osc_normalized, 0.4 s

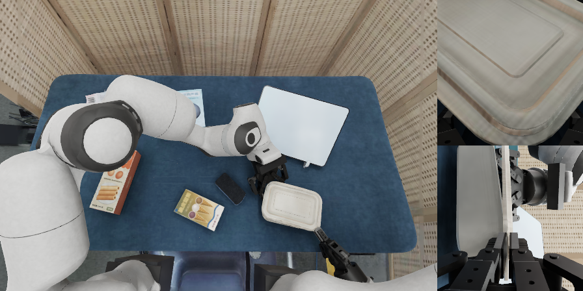R 191 -321 77, 82 57 0, 2 -2 100, 3. L 317 -189 23, -68 -40 -62, -51 86 0, 69. Camera 145 -5 847, 38 2 -93, 8 -100 1

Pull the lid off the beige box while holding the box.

[-0.046, -0.048, 0.000, 0.000, 0.000, 0.000, 1.00, -0.006, -0.003, 0.001, 0.000, 0.000, 0.000, -0.62]
